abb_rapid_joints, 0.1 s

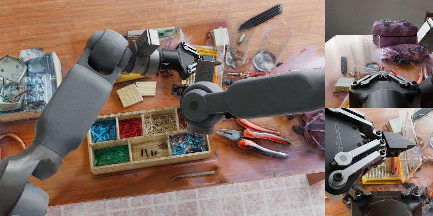R joints 13 65 -90 96 141 17 62, 517 -112 2, 47 -14 -87, -28 -96 0, 99. L joints 26 -73 16 -64 -18 12 57, 537 -156 116, 4 -91 -42, -100 -4 -1, 0. Camera 107 45 986, 35 -5 -93, -13 -99 0
T_ROB_R: MoveAbsJ [13.4,65.4,-90.4,96.0,140.8,16.7,62.3], vmax, fine, tool0;
T_ROB_R: g_MoveTo 98.5;
T_ROB_L: MoveAbsJ [26.3,-72.9,16.5,-64.4,-17.7,12.2,57.2], vmax, fine, tool0;
T_ROB_L: g_MoveTo 0.0;

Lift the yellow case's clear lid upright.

T_ROB_R: MoveAbsJ [13.3,65.4,-90.3,96.1,140.8,16.4,61.9], vmax, fine, tool0;
T_ROB_R: g_MoveTo 86.8;
T_ROB_L: MoveAbsJ [26.4,-73.0,16.8,-64.5,-17.4,12.5,57.1], vmax, fine, tool0;
